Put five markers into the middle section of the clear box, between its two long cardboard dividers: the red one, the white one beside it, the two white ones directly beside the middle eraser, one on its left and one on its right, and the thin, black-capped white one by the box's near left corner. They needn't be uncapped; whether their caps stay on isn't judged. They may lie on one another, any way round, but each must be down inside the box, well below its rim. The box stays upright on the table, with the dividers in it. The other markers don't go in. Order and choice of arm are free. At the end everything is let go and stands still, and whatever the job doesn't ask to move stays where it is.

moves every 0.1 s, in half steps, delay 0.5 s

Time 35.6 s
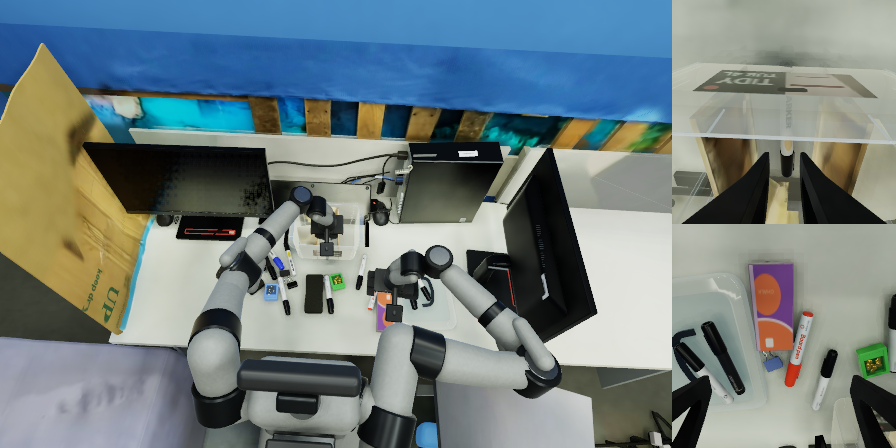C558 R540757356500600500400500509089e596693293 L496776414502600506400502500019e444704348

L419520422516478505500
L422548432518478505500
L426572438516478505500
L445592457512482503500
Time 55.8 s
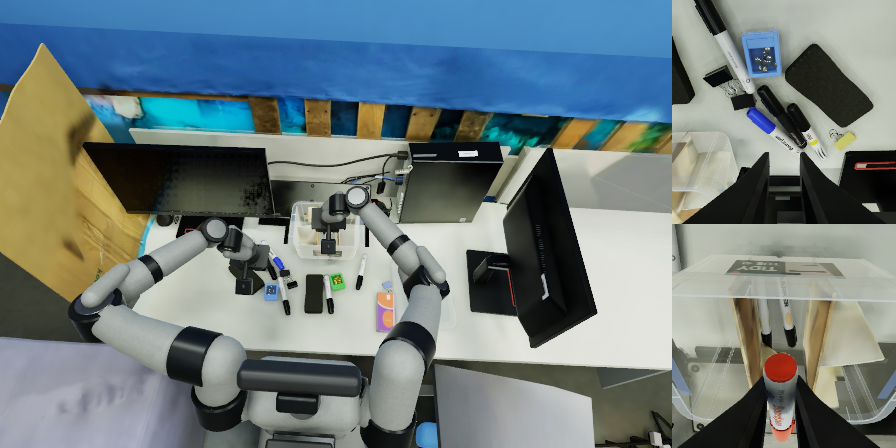C558 R497761413500597522400500500017e552702339 L444758379501599514400500506019e393674313

R490580495482498503500
R496576496482500501500
R494566496484500501500
R490550497490498503500
R492542496494498502500
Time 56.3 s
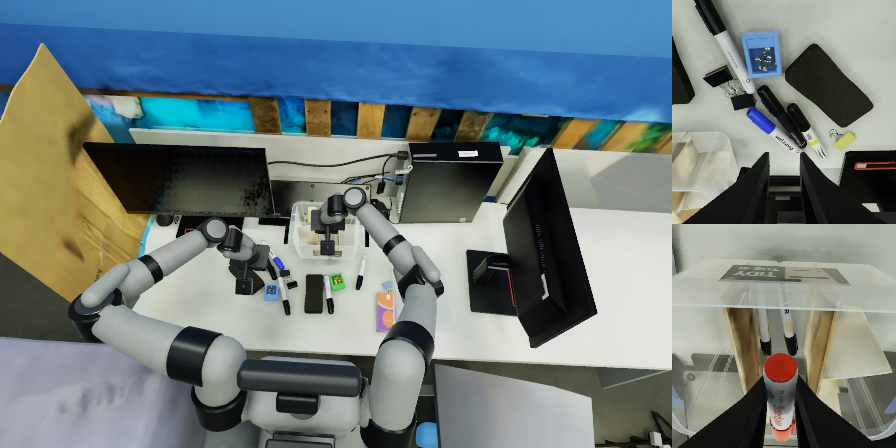C558 R496767414501598519400501500017e548704341 L444758379501599514400500506019e393674313

R498534496
R502528496
R498514496
R498506498
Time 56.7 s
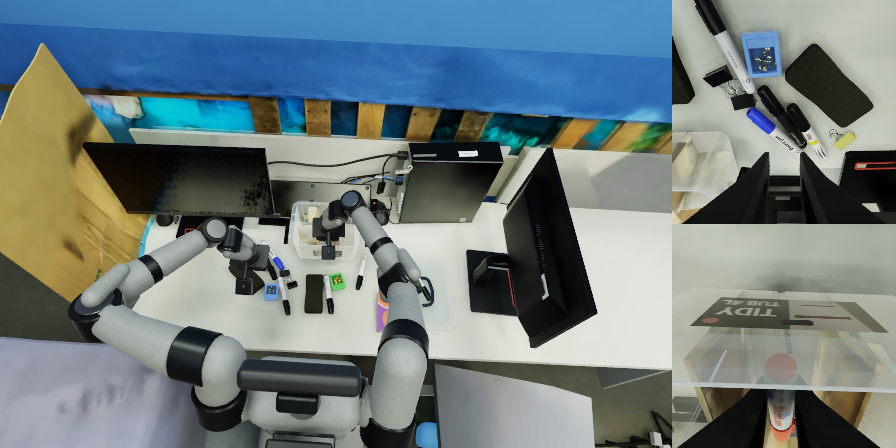C558 R497781414501600509400501500017e538707343 L444758379501599514400500506019e393674313

hold
hold
hold
hold
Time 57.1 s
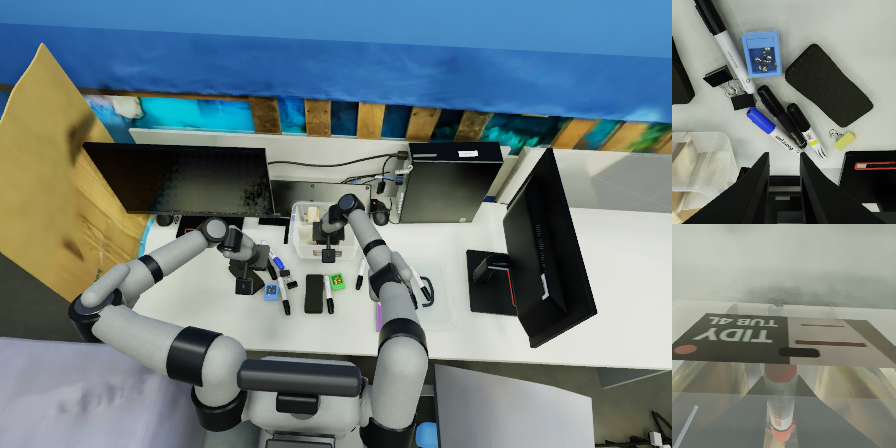C558 R497787414501600507400501499017e534709344 L444758379501599514400500506019e393674313

hold
hold
hold
hold
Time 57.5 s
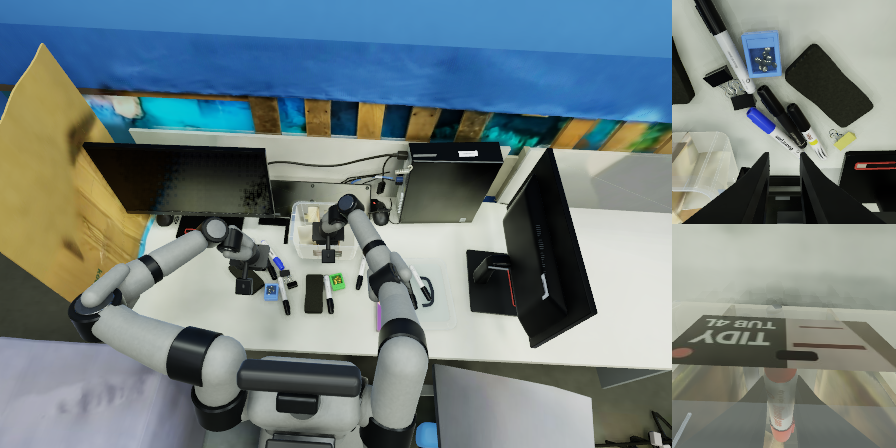C558 R497787414501600507400501499017e533709344 L444758379501599514400500506019e393674313

hold
hold
R502500500500500500514
R502500500500500500506
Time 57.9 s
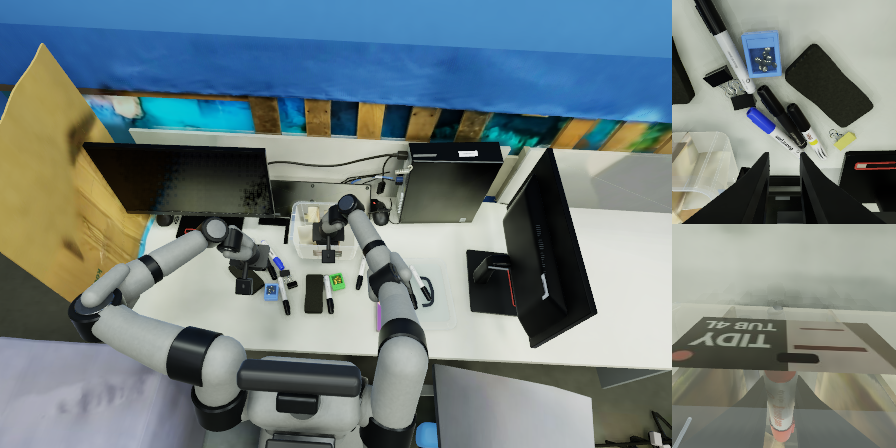C558 R497788414500600507400501499017e533709344 L444758379501599514400500506019e393674313

R504488502
R506474502
R510456505
R517442513504500494500
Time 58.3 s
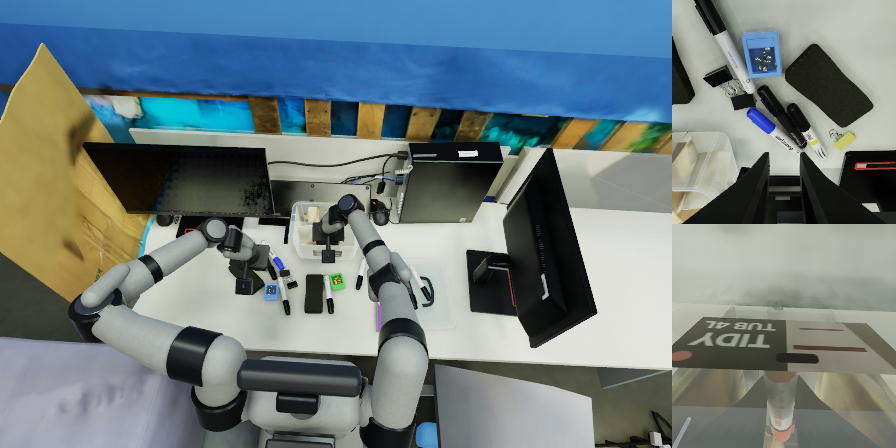C558 R497788414500600507400500499019e533709344 L444758379501599514400500506019e393674313

R519428513504500496500
R521420511
R537422490508504494500
R548430465512508493500
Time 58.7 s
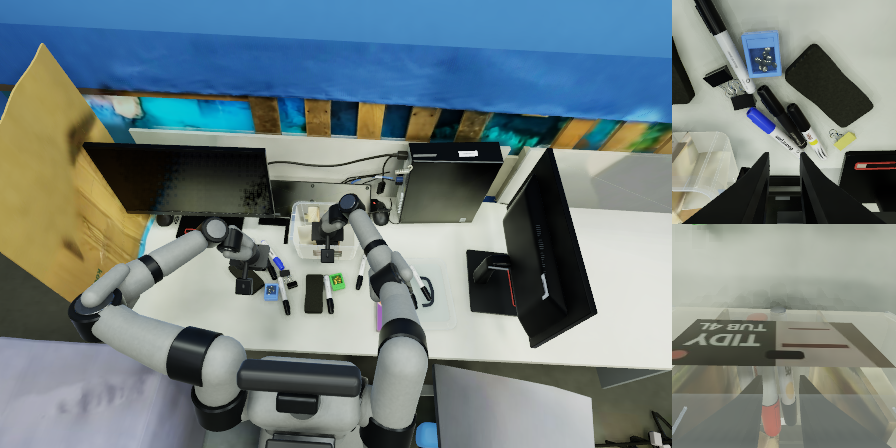C558 R496785413498600505400498499023e535708344 L444758379501599514400500506019e393674313

R567454442512512493500
R585472437514516491500
R588500423516518491500
R579518411518518493500
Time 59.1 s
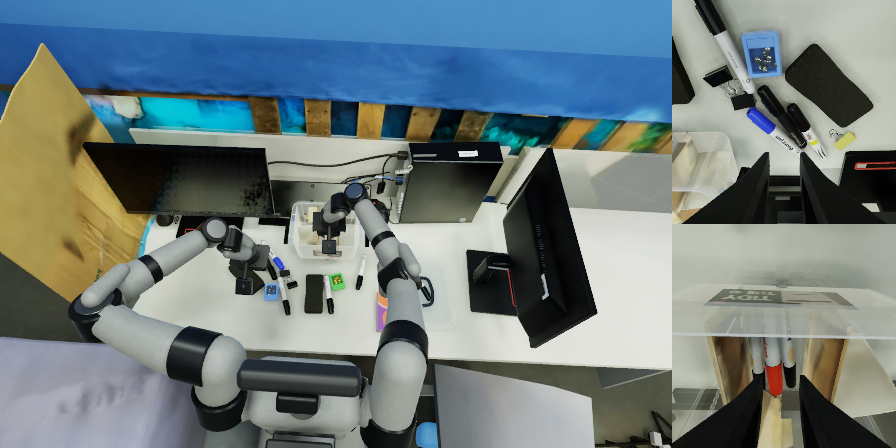C558 R497771414497600507400497499023e541702343 L444758379501599514400500506019e393674313

R579550413518520495500e597506408
R581574415516520495500e581516409
R558590431512518497500
R535596444510512497500
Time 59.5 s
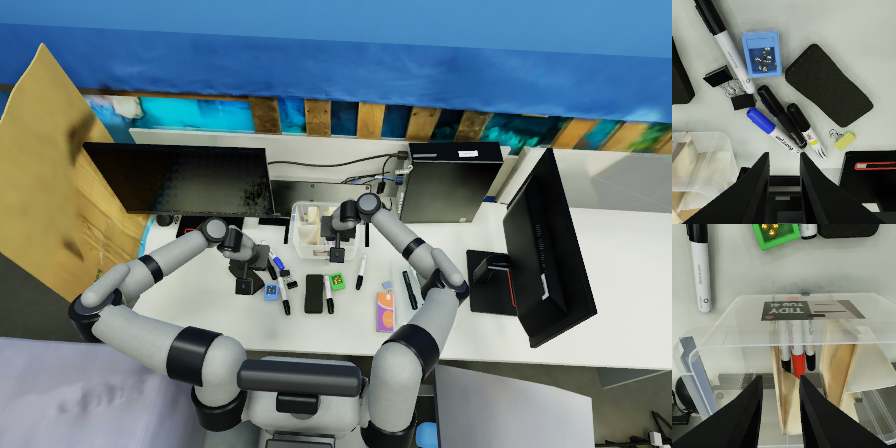C558 R505762403500599517400499506023e564697333 L444758379501599514400500506019e393674313

R511582475508508500500
R499572486
R504554500
R504540502
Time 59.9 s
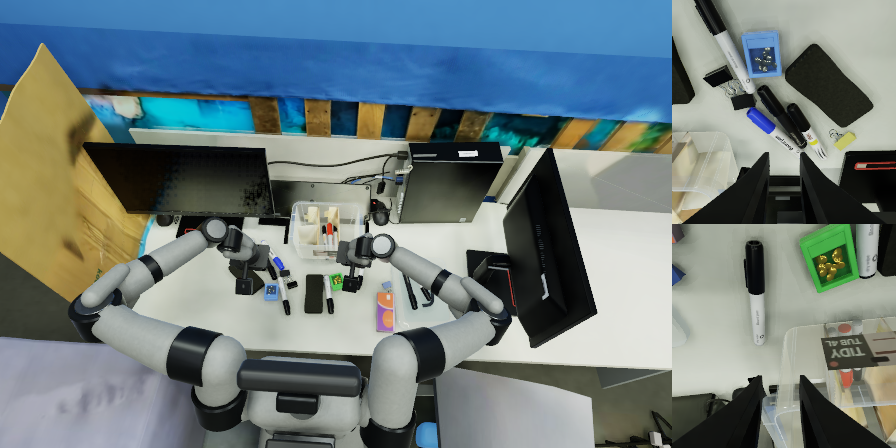C558 R519771388506595530402501518023e580697318 L444758379501599514400500506019e393674313

R500520498
R500508496
R498502496
R498502496
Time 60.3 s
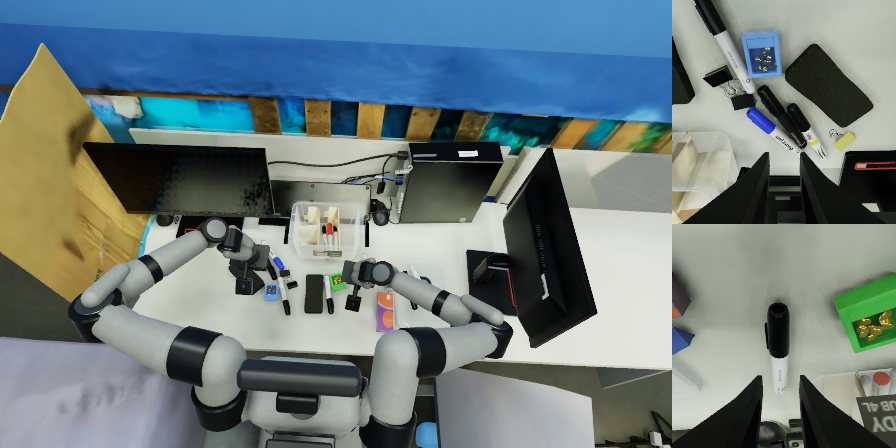C558 R522786383508594534403501523023e583704313 L444758379501599514400500506019e393674313

R498502498
R498502498
hold
hold
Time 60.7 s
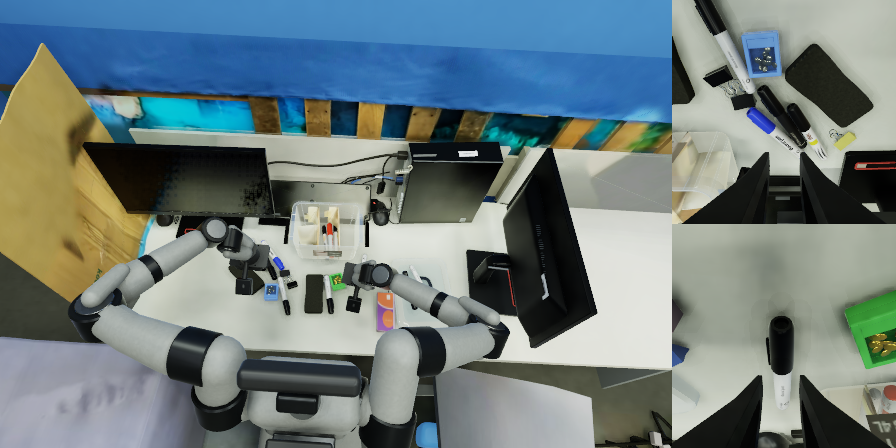C558 R523790384508594533403500523023e582706314 L444758379501599514400500506019e393674313

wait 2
R498510500500500500510
R496520500500498500510
R496526498500498500507
R498528496
R500524498
R500522500
R500518500
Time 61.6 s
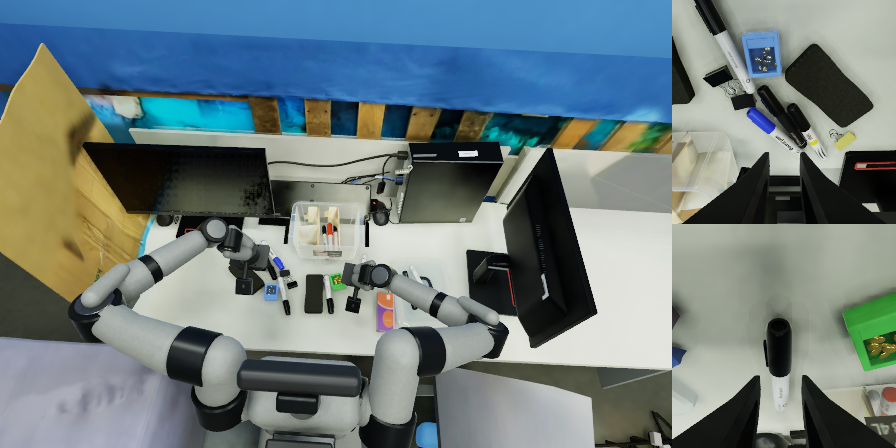C558 R523791384508594534403500523029e582706314 L444758379501599514400500506019e393674313

R502516500
R502510500
R502504498
hold
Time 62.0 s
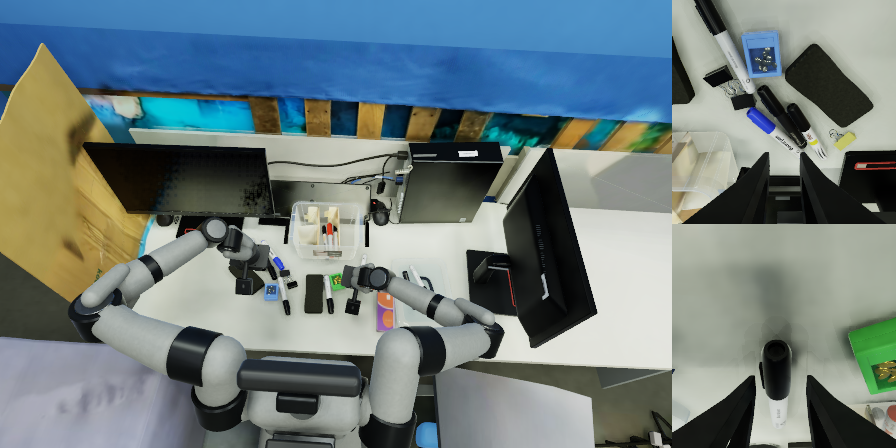C558 R522795384508594534402501522032e581709314 L444758379501599514400500506019e393674313

hold
R500502498500500500495
R500502498498500500495
R500500498498500500494
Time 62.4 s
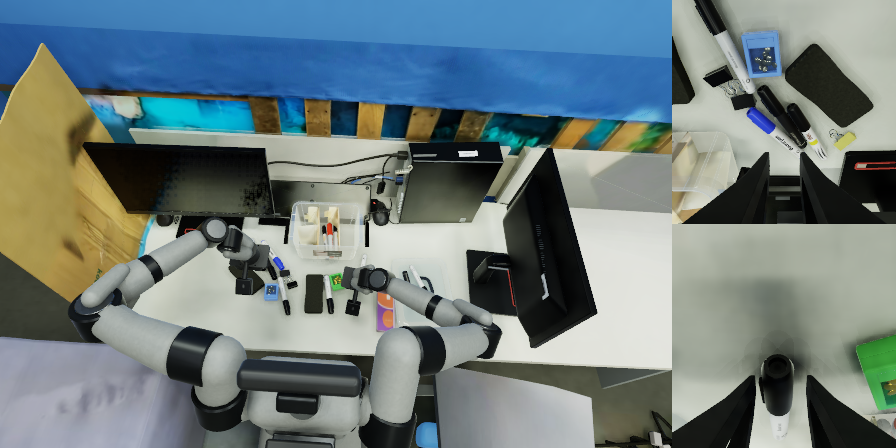C558 R523798384508594534402501522032e580710314 L444758379501599514400500506019e393674313

R500500500500500500494
R500500500500500500495
R500500500500500500494
R500500500500500500494
R500500500500500500495
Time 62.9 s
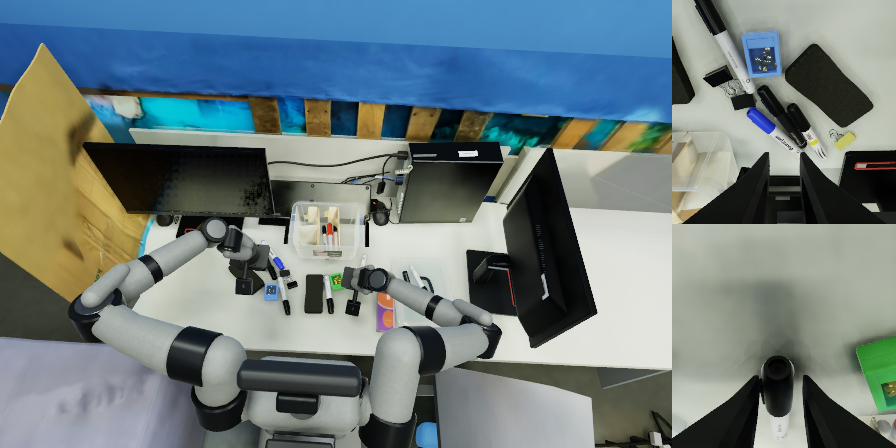C558 R523798384508594534402501522027e580710314 L444758379501599514400500506019e393674313

R500500500500500500495
R502500500500500500507
R504500500
R508488494
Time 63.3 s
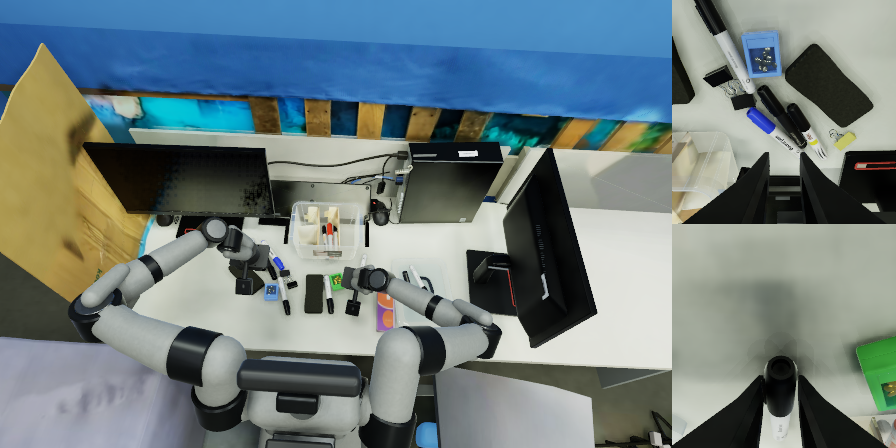C558 R523798384508594534402501522021e580710314 L444758379501599514400500506019e393674313

R509476489
R511460485
R509450483
R531448474
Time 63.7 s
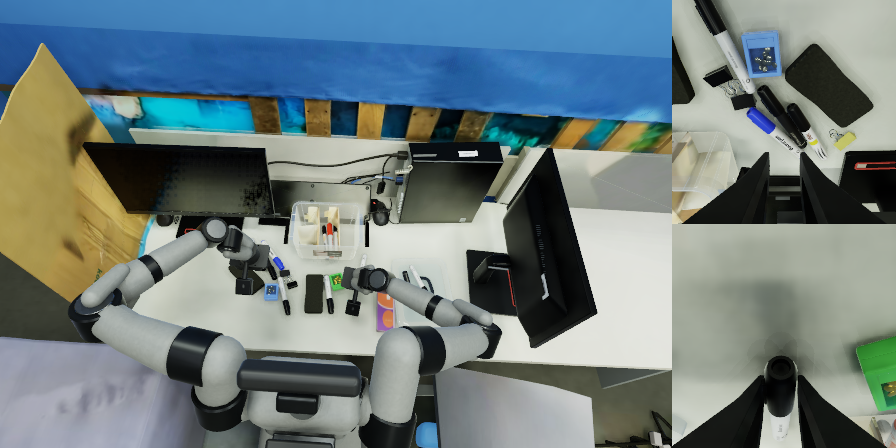C558 R523798384508594534402501522021e580710314 L444758379501599514400500506019e393674313

R556454469500500496500
R576452468498498496500
R572446468498496498500
R543428484498494500500
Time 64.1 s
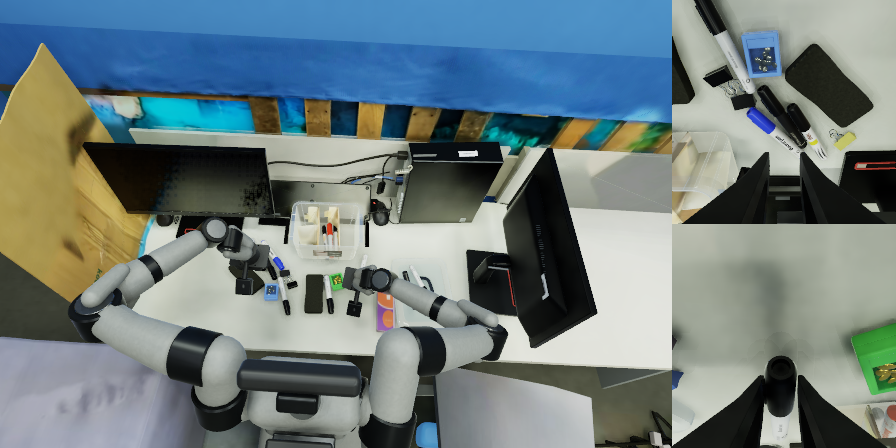C558 R523793382506594534402499521021e583707312 L444758379501599514400500506019e393674313

R520420495498494498500
R479402519498492500500
R454384539498490500500
R439394554500490498500
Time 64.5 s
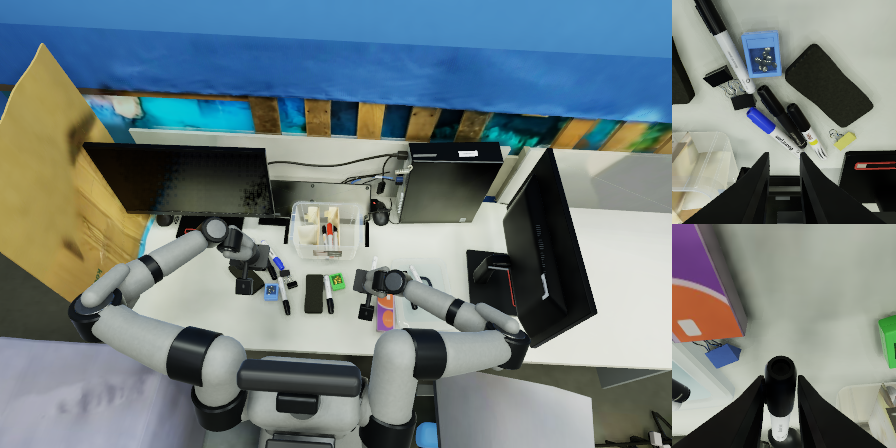C558 R532784375507594533402500520021e588696306 L444758379501599514400500506019e393674313

R429414556500490498500
R419444563496490498500
R412458573496488498500e443538589
R405480586496488500500e425550596
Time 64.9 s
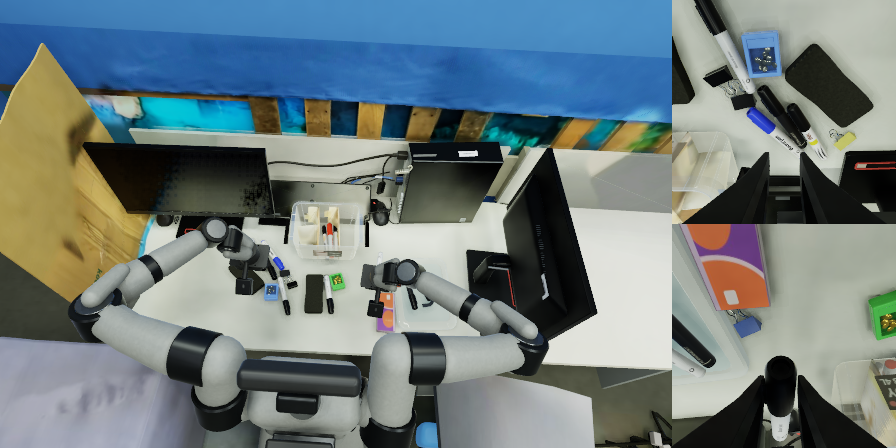C558 R533769374504596529401500515021e589686303 L444758379501599514400500506019e393674313

R399500586496488502500
R410526579494490500500
R420530575496490500500
R444528567498494500500
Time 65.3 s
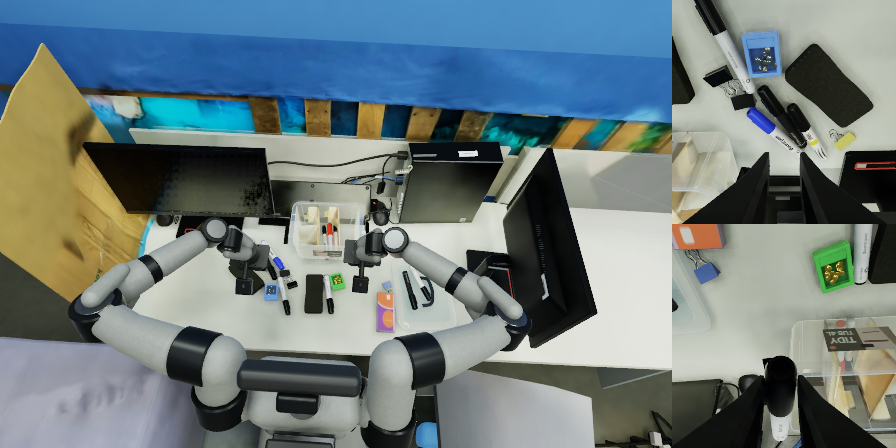C558 R519754386503596527400501509021e582686315 L444758379501599514400500506019e393674313

R457530555
R478526537
R493520524
R499508512
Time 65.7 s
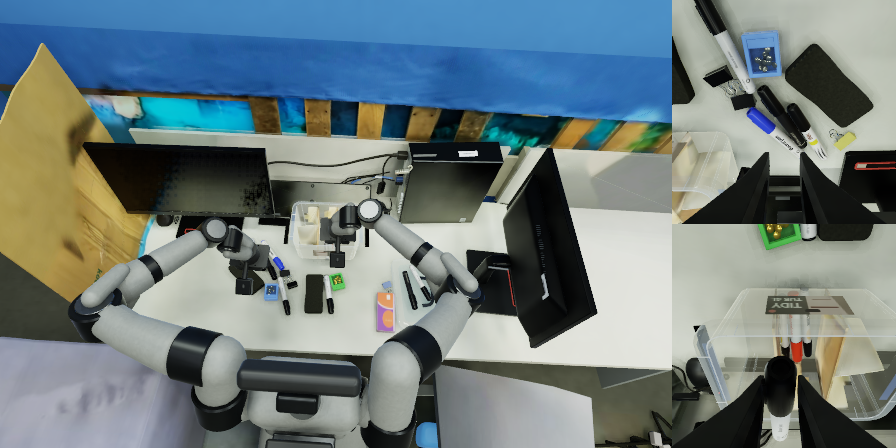C558 R502756402500597523400500502021e566695332 L444758379501599514400500506019e393674313

R500502506
R496496502
R498496504
R500496504
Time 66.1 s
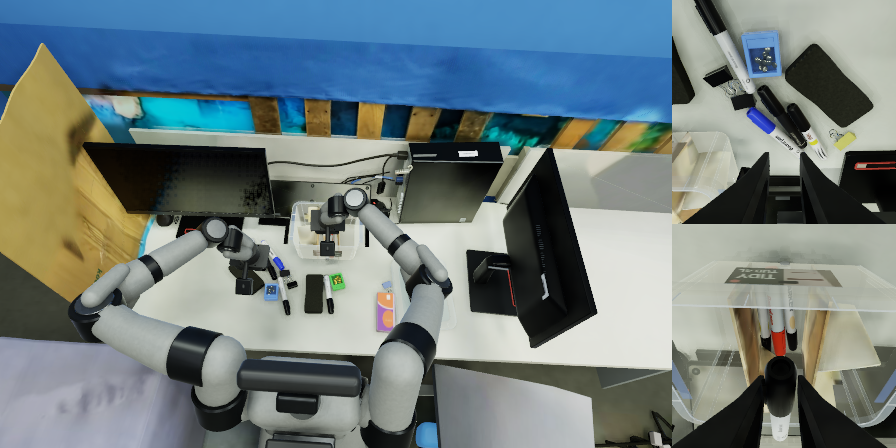C558 R497762412501597522400501500021e553700339 L444758379501599514400500506019e393674313

R500496502
hold
hold
R494522502496498500500
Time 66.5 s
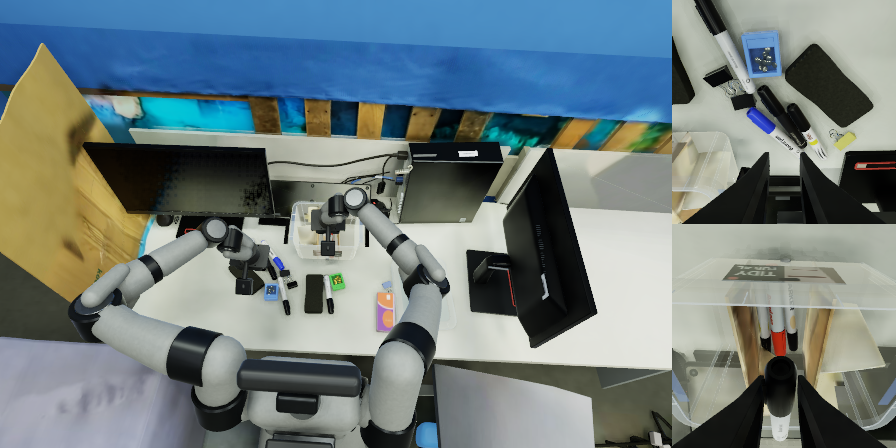C558 R497763413500598522400500500021e552700339 L444758379501599514400500506019e393674313

R490544503492498498500
R488566499486500499500
R488574495482500501500
R492568496482500501500
R494560496484500501500
R492548494490498503500
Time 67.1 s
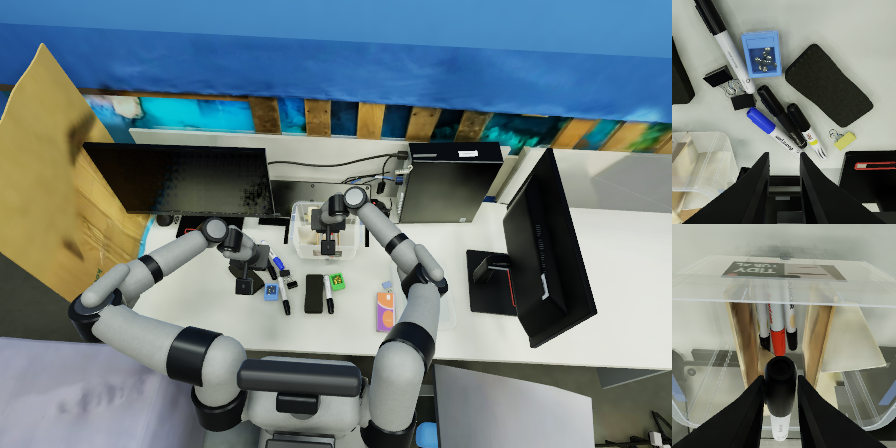C558 R497765414501598521400501500021e550701340 L444758379501599514400500506019e393674313

R492542494
R498534494
R502526496
R500514498
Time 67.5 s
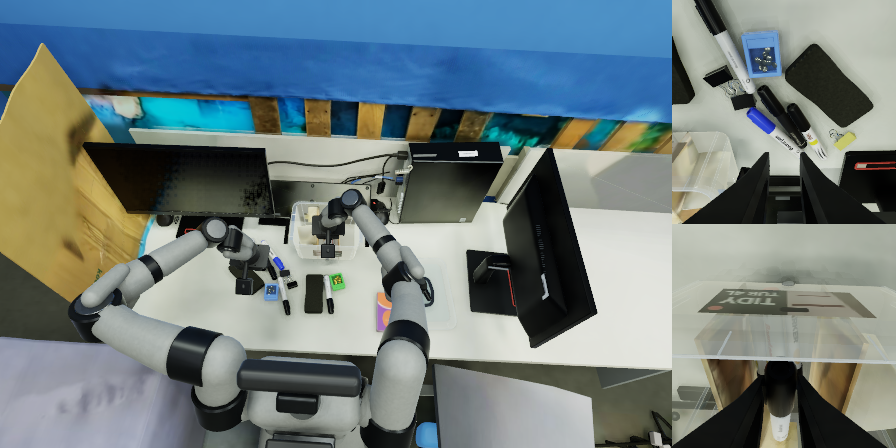C558 R497778414502599510400501500021e540705343 L444758379501599514400500506019e393674313

R500508496
R498506494
R500506496
R502506496
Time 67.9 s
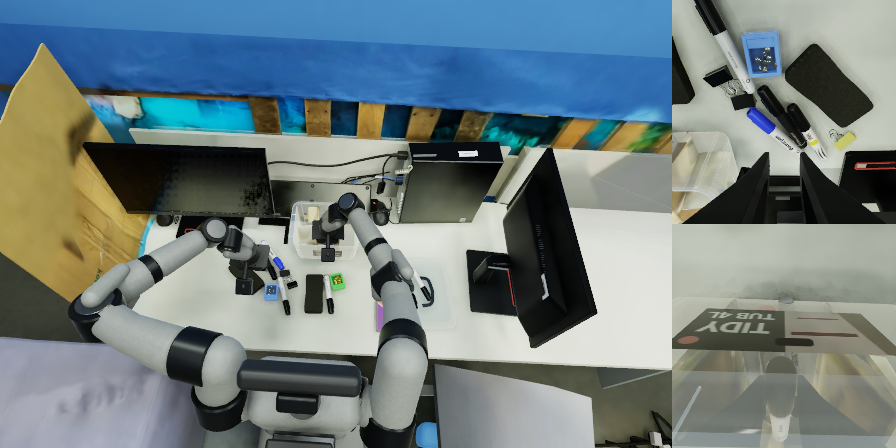C558 R497785414500600508400500500021e534707344 L444758379501599514400500506019e393674313

R500506494
R502504498
hold
hold
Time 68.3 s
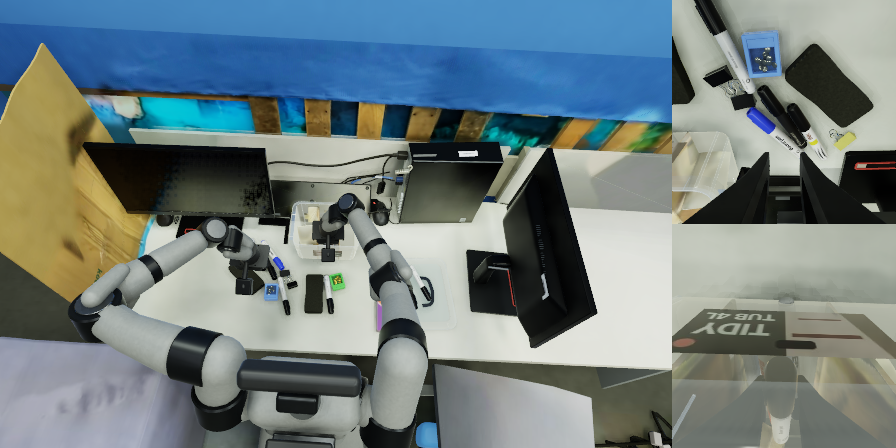C558 R497786414500600508400500500021e534707344 L444758379501599514400500506019e393674313

hold
hold
R502500498500500500514
R504500500500500500506
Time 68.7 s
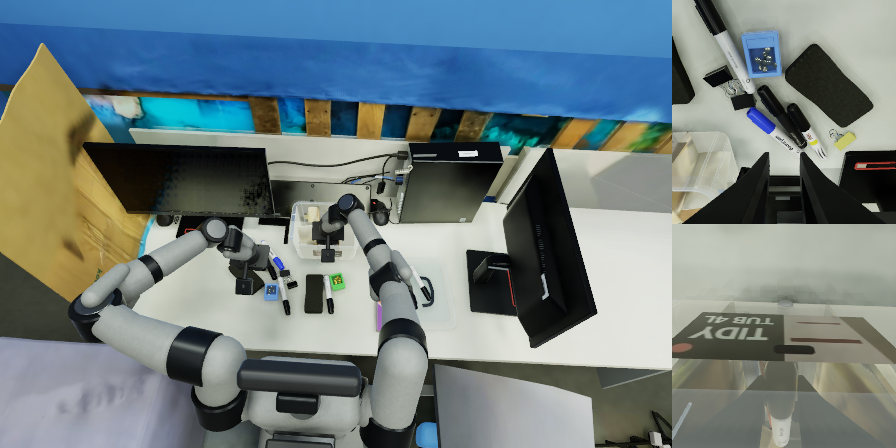C558 R497787414500600508400500499021e534707344 L444758379501599514400500506019e393674313

R506484504
R506470506
R509448510
R511432515
R513418509
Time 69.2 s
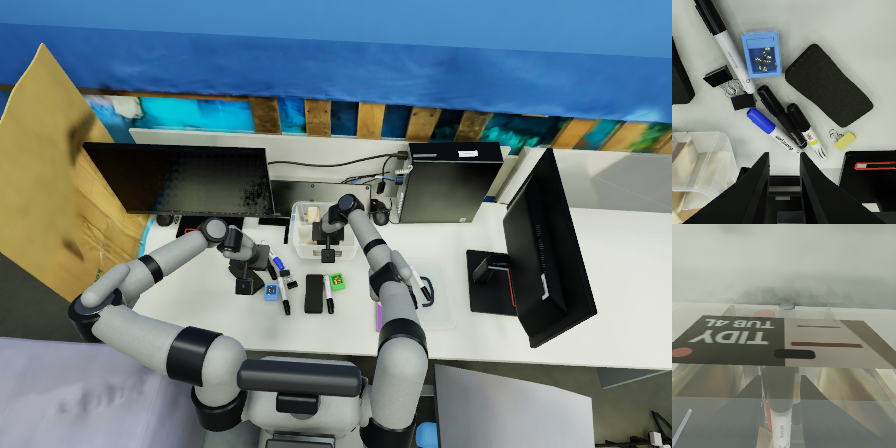C558 R497787414500600507400500499027e534707344 L444758379501599514400500506019e393674313

R516414501504498496500
R518422471508498496500
R521430445512498497500
R527460408514496497500
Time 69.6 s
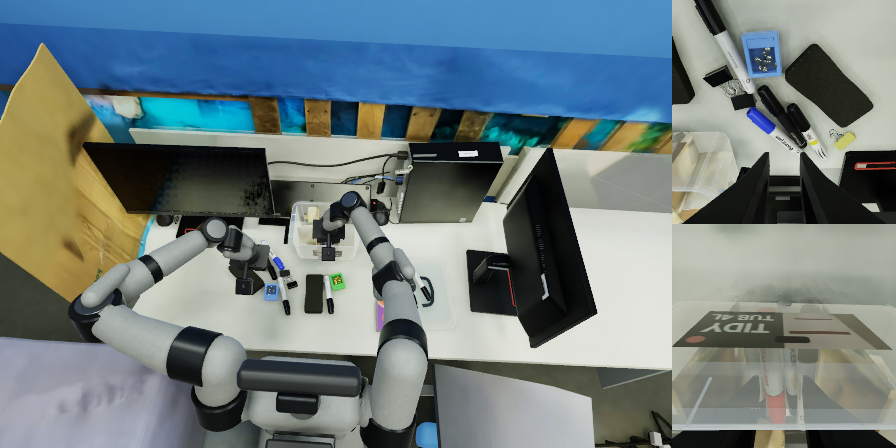C558 R497782413498600506400498500027e536705344 L444758379501599514400500506019e393674313

R536482400518498495500
R531510380518494497500e612500425
R523526374518492499500e598512422
R519552371516492501500
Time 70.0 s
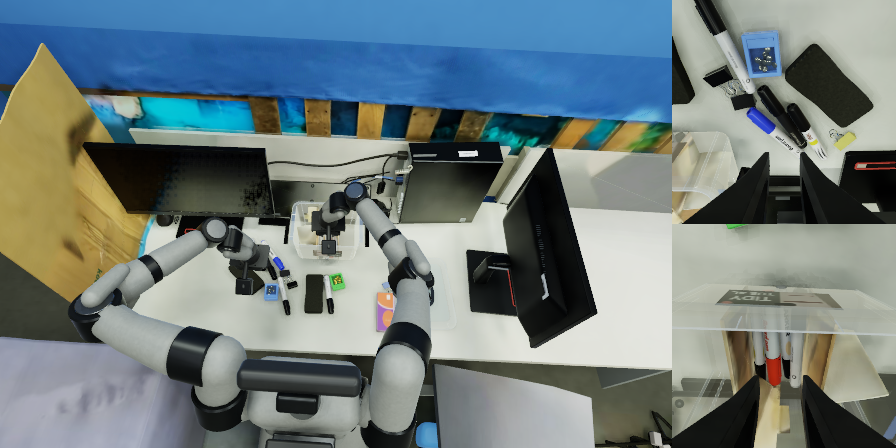C558 R495766409497600509400497497027e547698341 L444758379501599514400500506019e393674313

R517564373514492501500
R504568402512494501500
R494572424510496501500
R488572461506498502500
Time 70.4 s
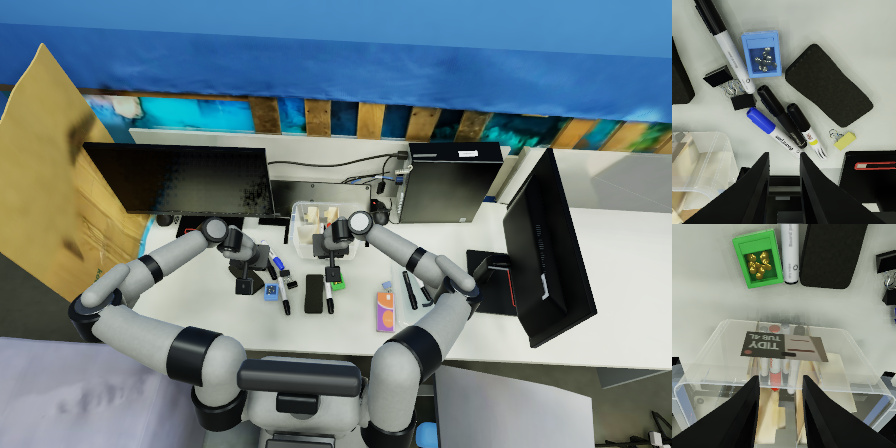C558 R498763389498597522400500491027e569695329 L444758379501599514400500506019e393674313

R487570479
R494554502
R498538504
R496516500
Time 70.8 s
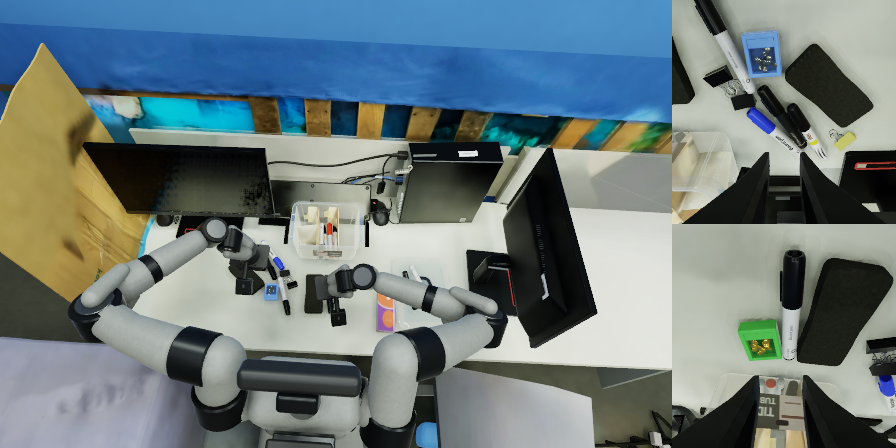C558 R500776367497595532401502485027e580701317 L444758379501599514400500506019e393674313

R498504498
R496498498
R496498498
R496498498
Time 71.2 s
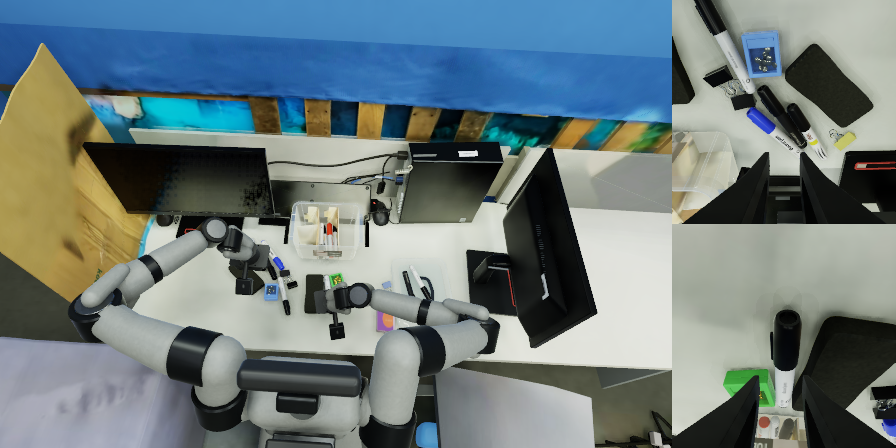C558 R499789364497594534401502484027e579708316 L444758379501599514400500506019e393674313

R496498498
R496498498
hold
hold
R496504500500500502505
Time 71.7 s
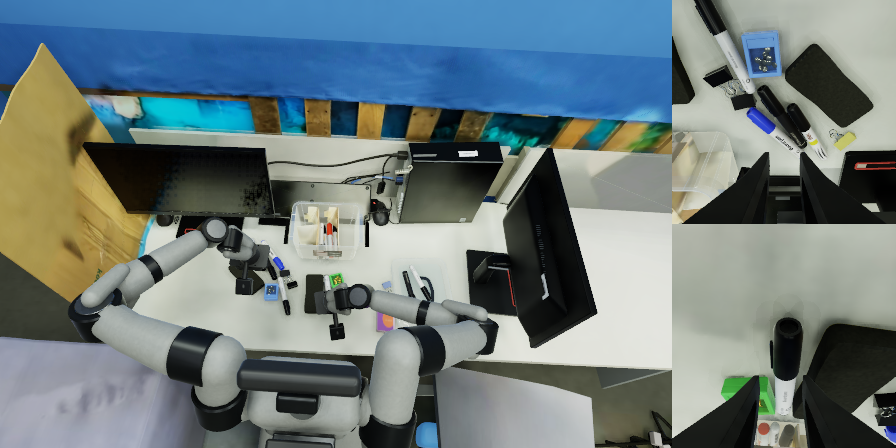C558 R500791364496594534401502485027e579709316 L444758379501599514400500506019e393674313

R494510500502500502505
R494516502
R498522498
R502520500
R500518502
R502520502
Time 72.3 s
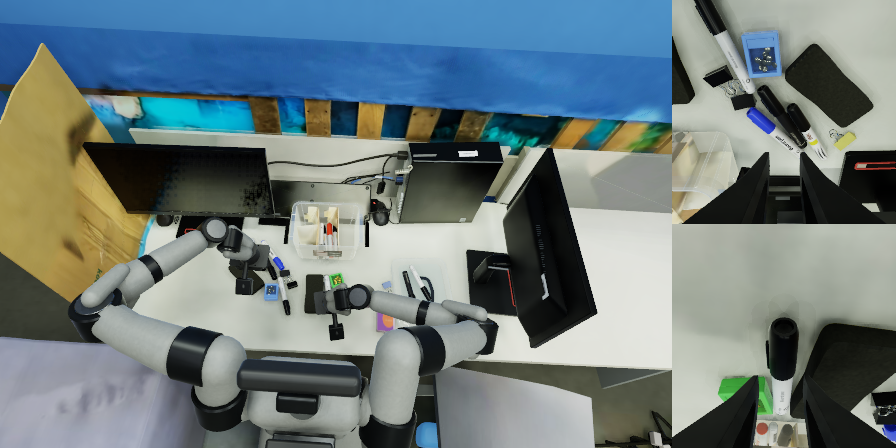C558 R499791364495594534401501485029e578710316 L444758379501599514400500506019e393674313

R502520502
R502518500
R504516500
R504510500
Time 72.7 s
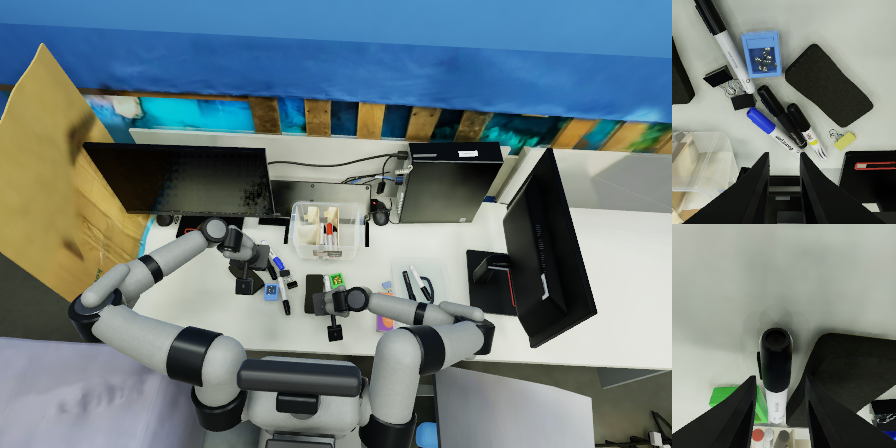C558 R498794364495594535401500484031e577712316 L444758379501599514400500506019e393674313

R504506500
R502504500
R502504500
hold
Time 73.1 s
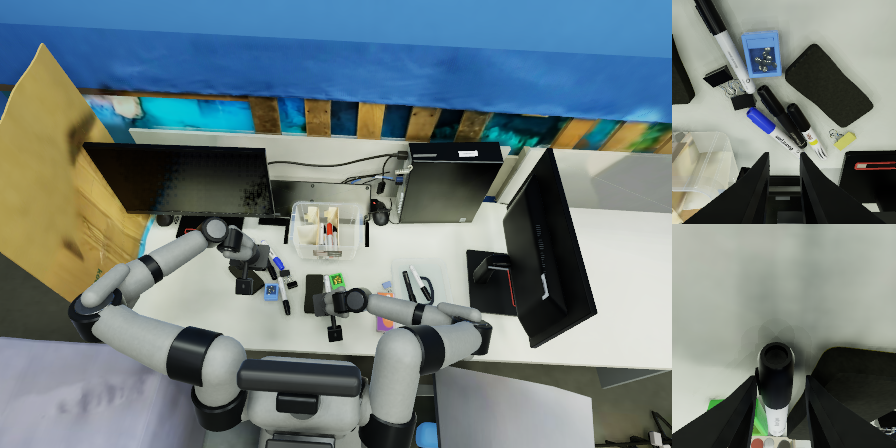C558 R498797364495594535401500484031e577713316 L444758379501599514400500506019e393674313

hold
hold
R500500500500500500495
R500500500500500500495
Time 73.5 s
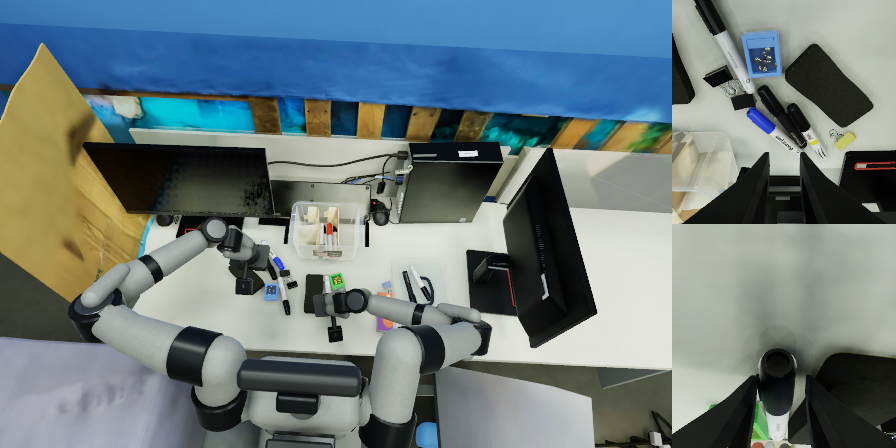C558 R498798364495594535401501485031e577714316 L444758379501599514400500506019e393674313

R500500502500500500494
R500500502500500500494
R500500500500500500495
R500500500500500500494
R500500500500500500495
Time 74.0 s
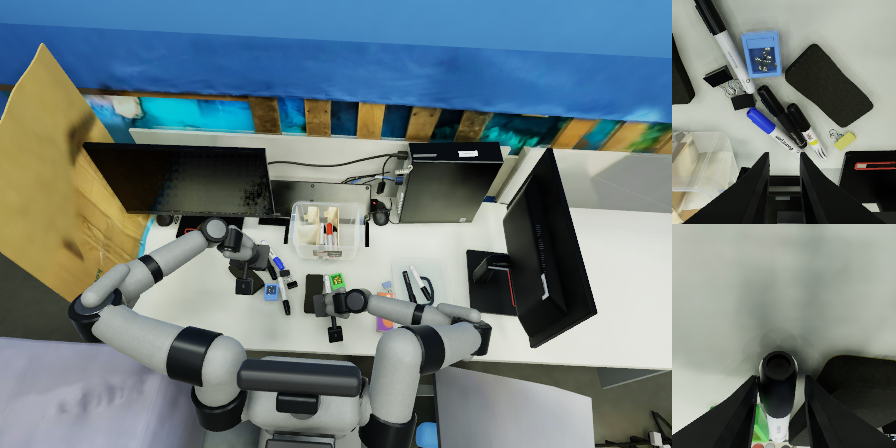C558 R498798364495594534401501485028e577714316 L444758379501599514400500506019e393674313

R500500500500500500495
R502500500500500500507
R504500500
R508486498
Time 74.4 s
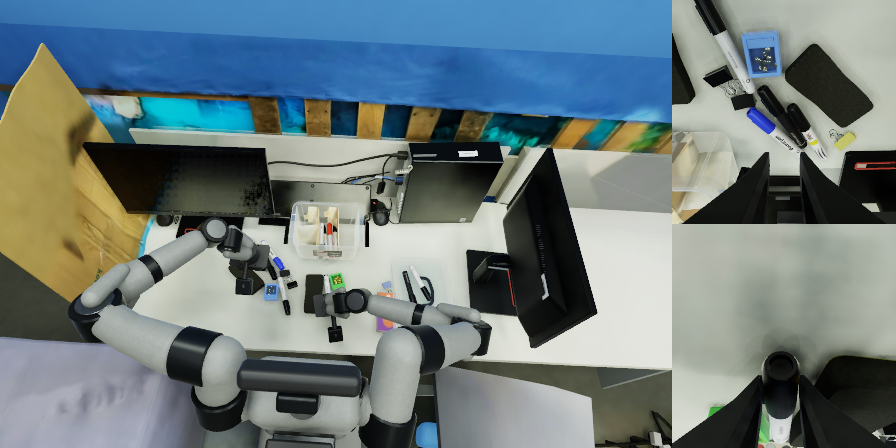C558 R498798364495594534401501485023e577714316 L444758379501599514400500506019e393674313

R510470495
R510448495
R510434497
R508408506498502496500
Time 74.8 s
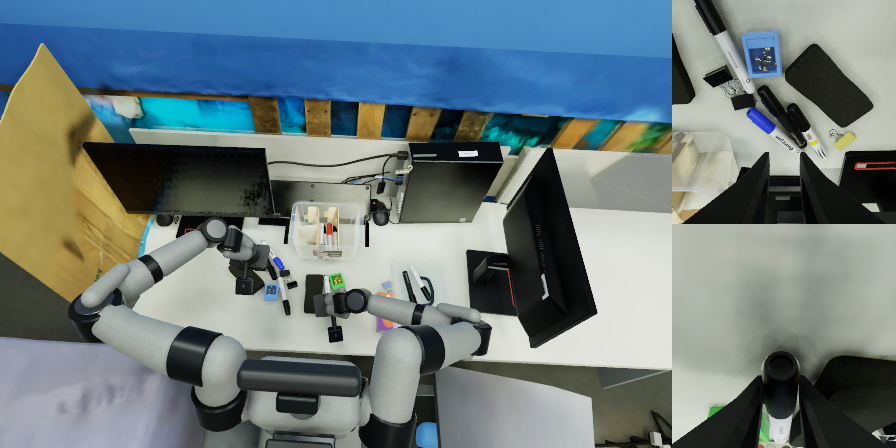C558 R498798364495594534401501485023e577714316 L444758379501599514400500506019e393674313

R505390512496504494500
R492370543500508496500
R485370555498508496500
R488396575498508496500
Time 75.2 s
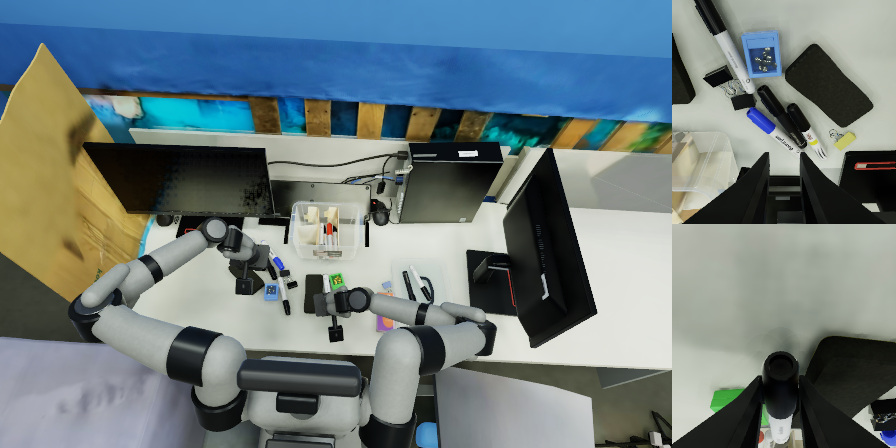C558 R498792363493594534401498484023e578710315 L444758379501599514400500506019e393674313

R491420591498506496500
R500458610496508496500
R497474624494508496500
R493494627494508498500
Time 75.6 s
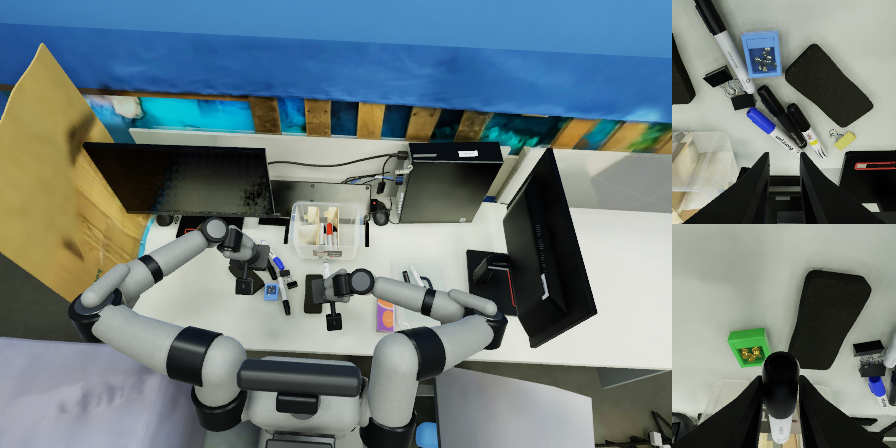C558 R497771366495595530401499489023e579700318 L444758379501599514400500506019e393674313

R489504621494506498500
R487512595
R487512579498502500500
R491512553
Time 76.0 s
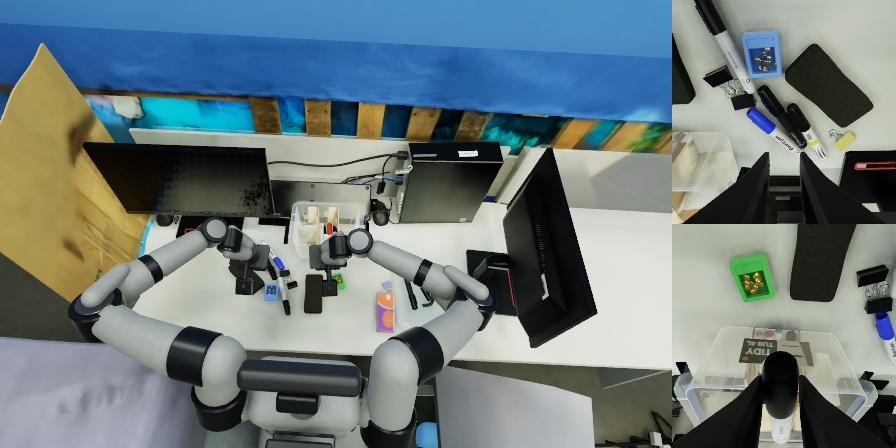C558 R496758386498596527400499495023e572695327 L444758379501599514400500506019e393674313

R500512538
R501508516
R500502506
R496496498
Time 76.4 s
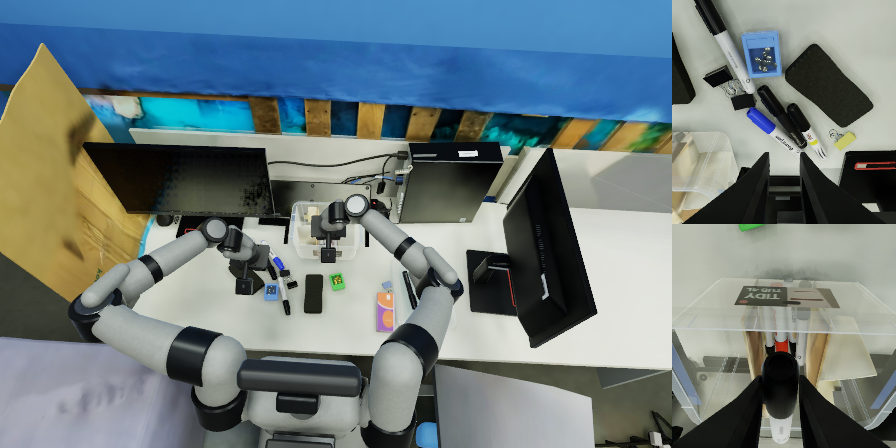C558 R497761408501597522400501500023e558698337 L444758379501599514400500506019e393674313

R498494500
R498496500
hold
R500496500
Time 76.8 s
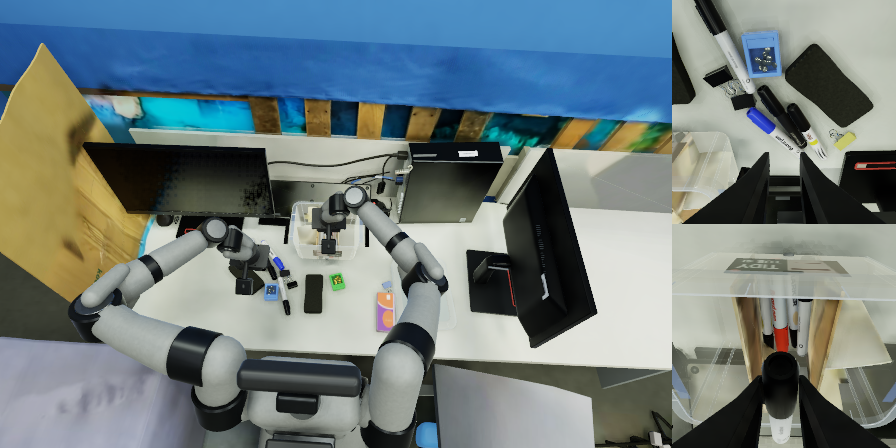C558 R497763414501597522400501500023e551699340 L444758379501599514400500506019e393674313

hold
R494518500498500500500
R486540501494500498500
R486566497488500499500
R488576493484500501500
R494570494486500501500
R498562496488500501500
